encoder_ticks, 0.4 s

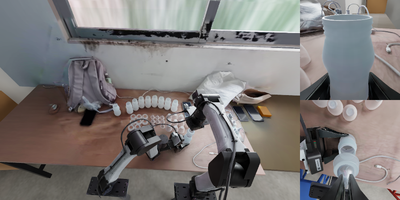R joints 3 88 86 -85 0 -17, 269 -217 192, 5 0 -100, 33 -94 1, 9. L joints -53 137 48 83 18 2, 270 -209 36, 33 -94 -8, -94 -33 0, 49. Camera -87 -3 799, 67 4 -74, 6 -100 0
2077,3048,3029,1077,2046,1855,9,1448,3603,2598,2995,2250,2066,49

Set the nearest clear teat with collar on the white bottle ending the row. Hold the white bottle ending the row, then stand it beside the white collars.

2076,3070,3011,1098,2047,1854,0,1448,3609,2605,2992,2244,2065,7
